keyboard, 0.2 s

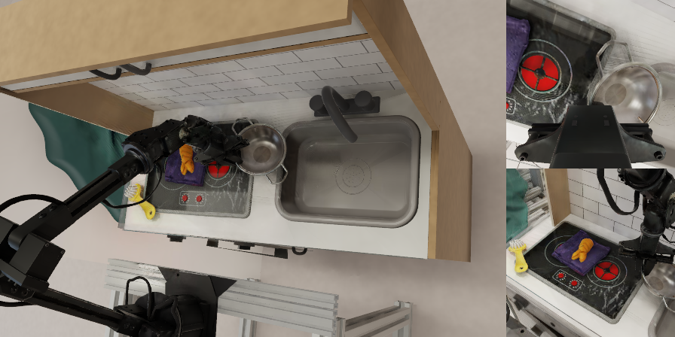R -418 637 193, 0 100 -1, 97 0 26, 7. Camera 696, -50 84 22, 86 51 0

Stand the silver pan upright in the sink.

> d20 s10 x7
